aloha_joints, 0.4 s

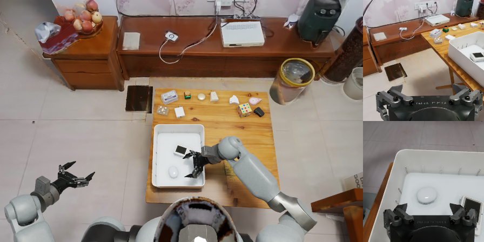R joints -43 60 -17 95 -9 -24 -68, 357 24 76, -10 64 -76, 99 15 0, 89. L joints 112 -68 -89 -114 -12 29 69, 293 450 214, 72 -32 -61, -39 -92 2, 102. Camera 6 26 1298, 44 2 -90, 7 -100 1
[1.948, -1.187, -1.559, -1.997, -0.215, 0.506, 1.199, 1.00, -0.746, 1.044, -0.304, 1.653, -0.151, -0.420, -1.195, 0.87]

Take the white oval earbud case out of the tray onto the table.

[1.948, -1.187, -1.559, -1.997, -0.215, 0.506, 1.199, 1.00, -0.740, 1.075, -0.320, 1.629, -0.167, -0.425, -1.181, 0.86]
